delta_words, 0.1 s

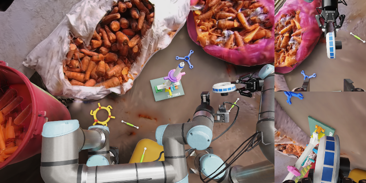R 540 1045 284, -93 37 1, 20 52 -83, 38. L 322 867 168, 39 74 55, 18 52 -84, 58. Camera 1265, 0 97 24, 100 0 0

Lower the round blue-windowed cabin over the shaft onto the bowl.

R left 56 up 59 near 36 tipnear 30 ccw 3 tipleft 6 close 38 L right 42 down 9 near 32 tipaway 16 cw 3 tipright 8 close 1
